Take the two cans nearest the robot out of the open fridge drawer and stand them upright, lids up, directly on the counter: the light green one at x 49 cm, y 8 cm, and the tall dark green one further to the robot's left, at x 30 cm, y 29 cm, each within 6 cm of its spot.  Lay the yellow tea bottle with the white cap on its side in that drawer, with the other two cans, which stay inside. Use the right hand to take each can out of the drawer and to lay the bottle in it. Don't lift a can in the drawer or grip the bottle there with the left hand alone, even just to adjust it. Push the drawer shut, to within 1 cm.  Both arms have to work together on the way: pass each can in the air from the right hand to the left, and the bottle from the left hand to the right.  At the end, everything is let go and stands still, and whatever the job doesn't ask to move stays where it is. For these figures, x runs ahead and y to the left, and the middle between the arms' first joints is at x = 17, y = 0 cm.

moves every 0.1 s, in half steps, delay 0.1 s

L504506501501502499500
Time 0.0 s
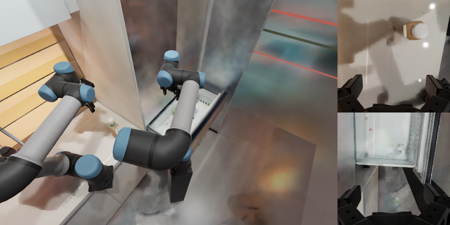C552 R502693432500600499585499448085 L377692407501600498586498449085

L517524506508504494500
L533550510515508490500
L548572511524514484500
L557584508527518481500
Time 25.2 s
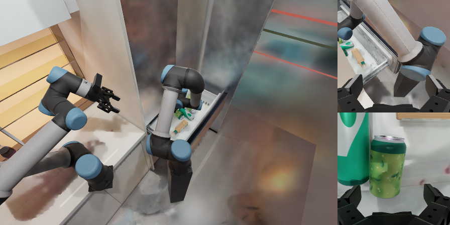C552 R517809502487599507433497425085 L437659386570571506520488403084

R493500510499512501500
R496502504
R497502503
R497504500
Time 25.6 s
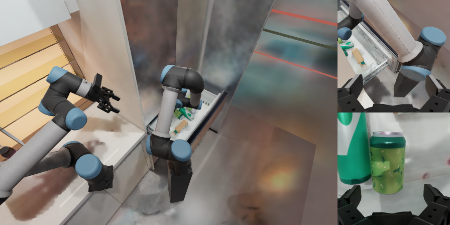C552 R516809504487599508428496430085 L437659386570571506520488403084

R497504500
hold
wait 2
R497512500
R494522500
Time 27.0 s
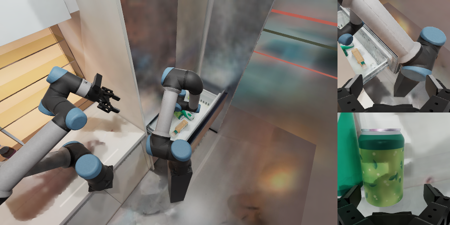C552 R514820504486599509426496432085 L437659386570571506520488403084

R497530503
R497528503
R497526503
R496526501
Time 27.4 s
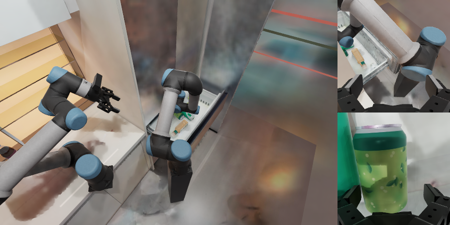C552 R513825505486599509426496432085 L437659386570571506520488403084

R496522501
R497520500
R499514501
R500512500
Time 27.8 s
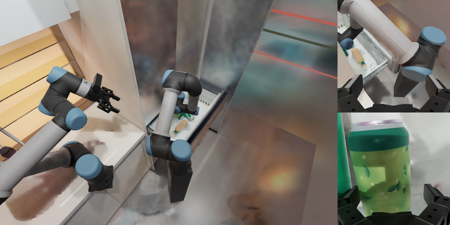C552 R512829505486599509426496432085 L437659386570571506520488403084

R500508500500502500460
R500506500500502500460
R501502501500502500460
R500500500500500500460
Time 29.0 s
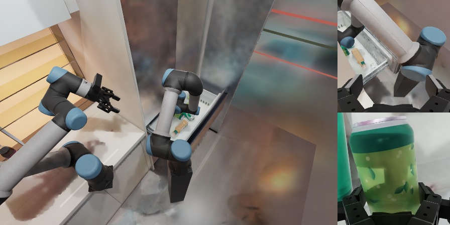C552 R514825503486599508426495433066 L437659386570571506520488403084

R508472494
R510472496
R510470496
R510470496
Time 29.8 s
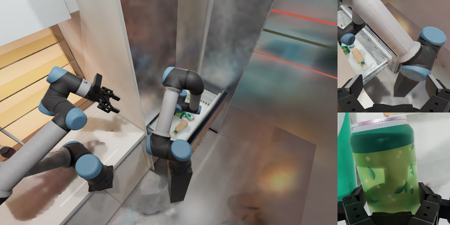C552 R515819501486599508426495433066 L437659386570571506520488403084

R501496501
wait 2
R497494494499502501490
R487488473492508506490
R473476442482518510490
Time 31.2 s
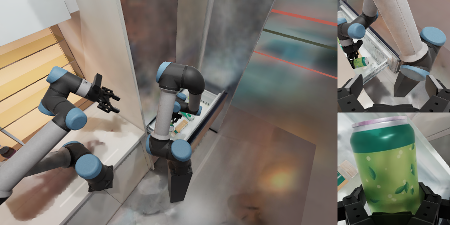C552 R491795447458585468410456500066 L437659386570571506520488403084

R396388283418560503490
R399392291418554501490
R405398308421550498490
R415406330426542495490
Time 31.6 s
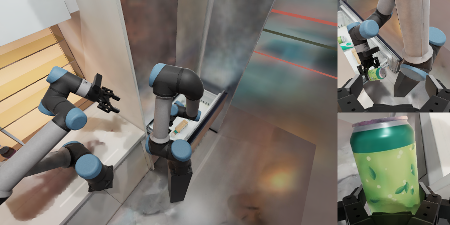C552 R472775408441562448421468552066 L437659386570571506520488403084

R427416355433536493490
R438432383445528493490
R454450413458520495490
R471470446475512497490
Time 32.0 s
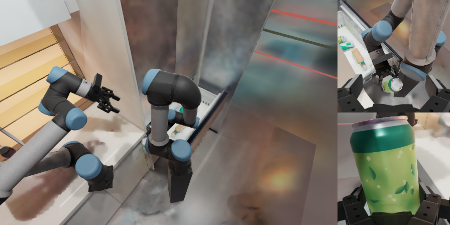C552 R459761383431542441434496575066 L437659386570571506520488403084

R489486477487504499490
R497496494
hold
hold
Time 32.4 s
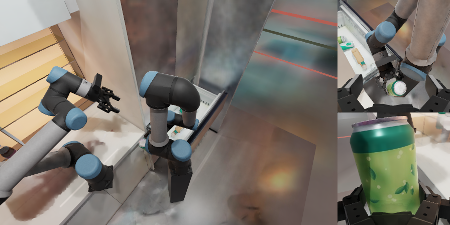C552 R457759379429538440437503577066 L437659386570571506520488403084

hold
L503506503501502499500
L510520507504508501500
L521542515509516503500
L533566521511526506500
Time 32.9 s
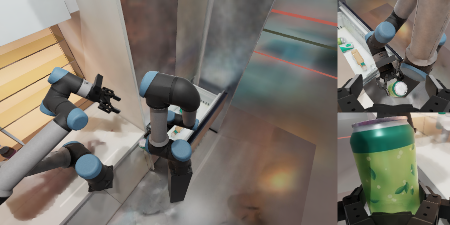C552 R457758378429538440437503577066 L438661387570571505517490402084

L540590522514532506500
L544608521517540508500
L544624515520544508500
L541636510521550507500
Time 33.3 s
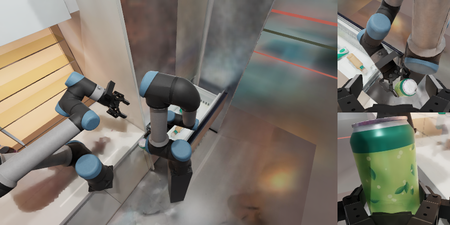C552 R457758378429538440437503577066 L445677391567574498497500400084

L537644500521552504500
L531644491521554504500
L524642481521554501500
L515636473520552500500
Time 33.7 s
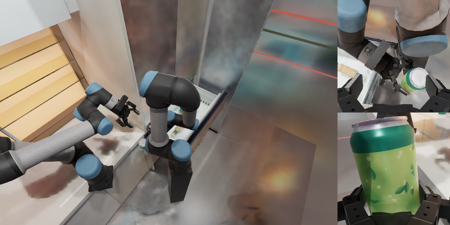C552 R457758378429538440437504577066 L452702390563577487465513407084

L505628466517550500500
L500614463517544500500
L494598463514540500500
L493578468511534497500
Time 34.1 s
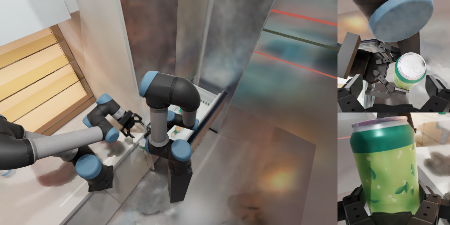C552 R457758378429538440437504577066 L453724385557579477439522424084

L493558473507526499500
L494536483504516499500
L497516492503506500500
L499506499
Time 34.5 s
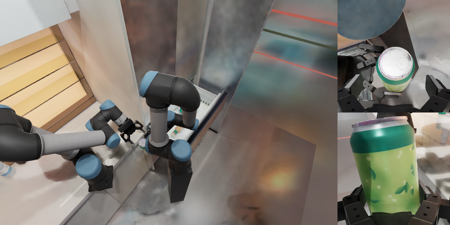C552 R457758378429538440437504577066 L452734380555579473429526435084

hold
hold
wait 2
L504508499
L520526494
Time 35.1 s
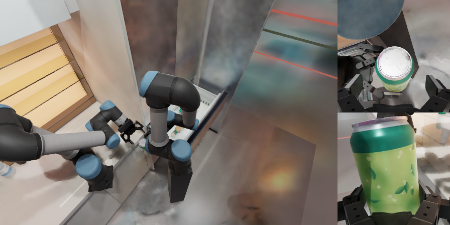C552 R457758378429538440437504577066 L452734380555579473429527435084

L534546486497500500500
L541558478
L535554476
L525538480
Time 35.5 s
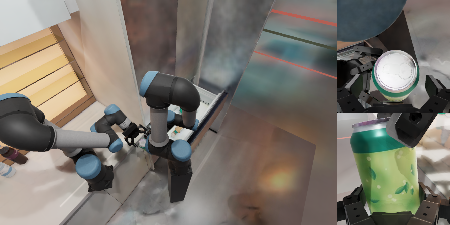C552 R457758378429538440437504577066 L457742378555579472429526435084

L513518490
L503504497
hold
hold
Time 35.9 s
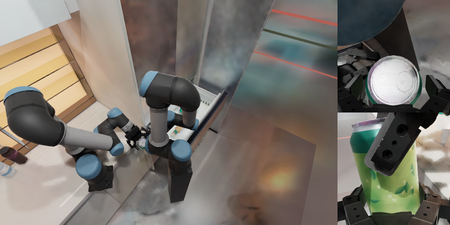C552 R457758378429538440437504577066 L460745376555579472429526435084

hold
hold
L501500501500500500479
L503502500500500500479
L503502500500500500480
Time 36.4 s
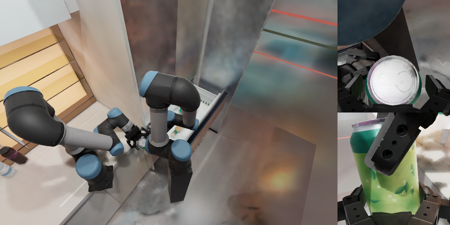C552 R457758378429538440437504577066 L460745376554579472429526435077

L501500501500500500494
hold
hold
hold
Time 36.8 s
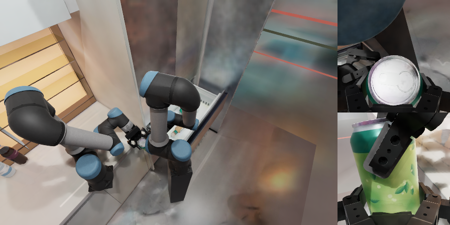C552 R457758378429538440437504577066 L460746376554579472429526435064

hold
L500500500499500499460
L500500500499500499460
R500500500500500500519 L500500500500500500460
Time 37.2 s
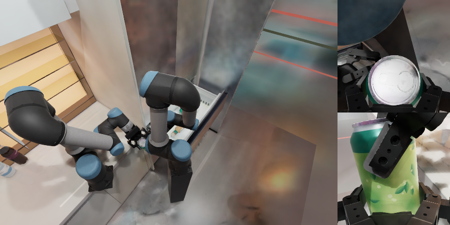C552 R457758378429538440437504577066 L460746376555579472429526435063

R501500501500500500519
R501500501500500500519
R501500501500500500513
hold
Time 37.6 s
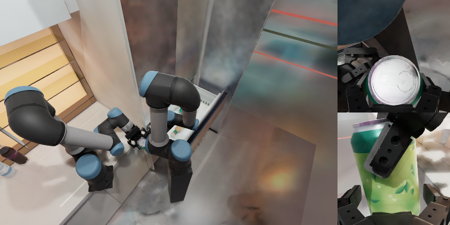C552 R457758378429538440437504577084 L460746376554579472429526435062

hold
hold
R517492520
R560470559
R601448588
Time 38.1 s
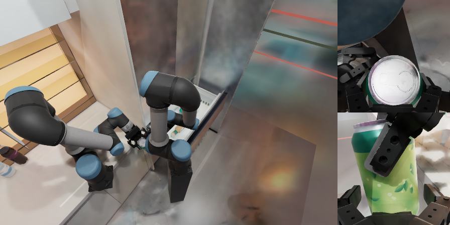C552 R459757380429537440437504577085 L460746376554579472429526435062

R600446578
R555468541
R514490511
hold
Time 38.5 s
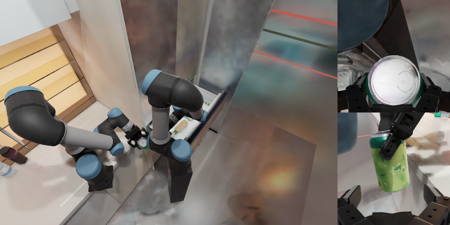C552 R473750392429537440437504577085 L460746376554579472429526435062

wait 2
L496500510497494500490
L478502537493476501490
L453504574487450504490
L424506605482428504490
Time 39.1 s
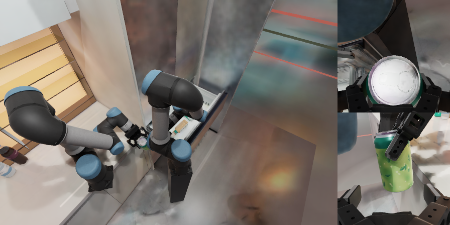C552 R473750392429537440437504577085 L458746380556579474434524428062

L399508620477412503490
L378510621476406502490
L367508610475406500490
L369508590477416497490
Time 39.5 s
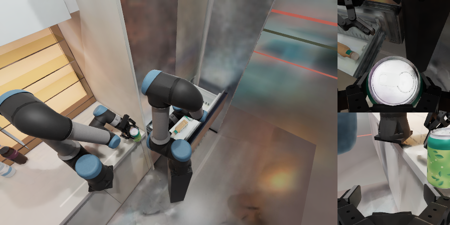C552 R473750392429538440437504577085 L439747400563578496481511402062

L389506565482432496490
L425504539489456497490
L466502517494480497490
L492500506499494499490
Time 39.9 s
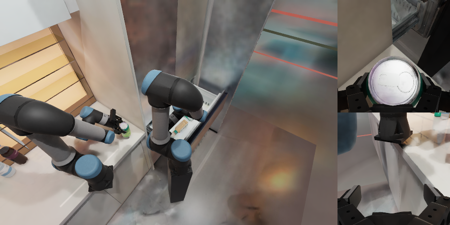C552 R473750392429538440437504577085 L421748411562577512519500402062

hold
hold
hold
hold
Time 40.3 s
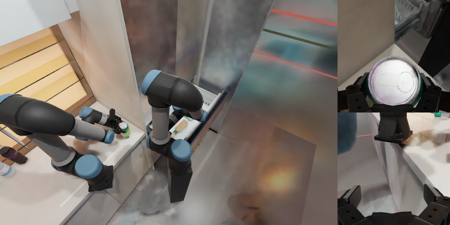C552 R473750392429538440437504577085 L421748411563577513521500402062

L500514503
L501538501
L503548500
L501532499
L500512500
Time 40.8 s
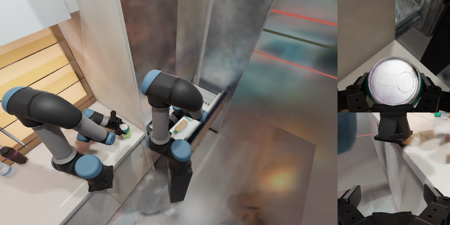C552 R473750392429538440437504577085 L421754411563577513521500402062

hold
hold
hold
hold
L499498499500500500522
